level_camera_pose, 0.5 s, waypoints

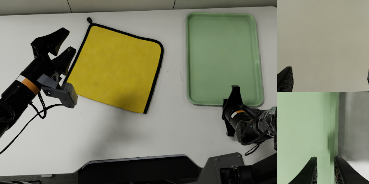R 298 932 250, 2 83 56, -2 56 -83, 18. L -174 636 326, 55 12 82, 0 99 -14, 72. Camera 962, 0 95 30, 100 0 0
R574733312502583556498556417018 L457659331555512582500599486072

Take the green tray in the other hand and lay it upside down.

R574735311503584555498555416018 L457659331555512583501599485072
